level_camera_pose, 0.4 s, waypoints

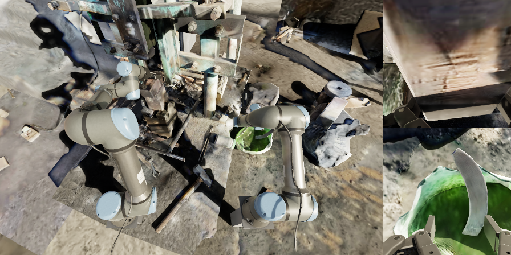R 601 1245 822, 48 88 3, -1 4 -100, 60. L -259 768 930, 31 69 65, -91 1 42, 87. Camera 1502, -1 84 55, 100 1 0
R650811455548588503499504400060 L435692482531569565409501542087

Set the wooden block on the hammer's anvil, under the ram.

L436694483531570565409502542047
